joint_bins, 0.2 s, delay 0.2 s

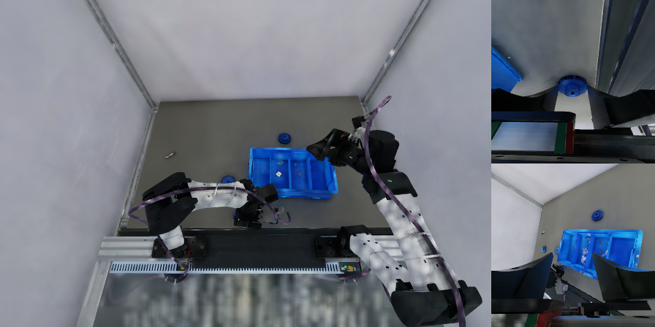R joints 4 47 47 -25 -22 29, 273 -201 260, 80 46 -39, 16 -79 -59, 84. L joints -67 102 58 -48 -1 32, 123 71 15, 0 1 -100, -99 17 0, 61. Camera -103 19 855, 48 4 -87, 0 -100 -4

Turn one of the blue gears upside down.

133 131 119 139 115 139 255 131 114 130 121 132 131 62
